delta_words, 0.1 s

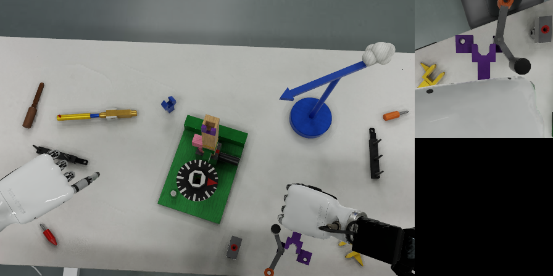R 182 845 93, 4 98 -18, -93 10 36, 15, tips -42 133 182, -43 172 195, -48 131 147, -67 136 137, -87 143 129. L -228 730 135, 28 93 22, 82 -35 44, 90, tips 16 84 192, 13 196 195, 28 130 154, 49 134 148, 71 139 144. Camera 956, 0 96 30, 100 0 0

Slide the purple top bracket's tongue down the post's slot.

R left 22 up 54 away 30 tipaway 2 close 15 L right 0 open 5t500501500i500500500m500500500
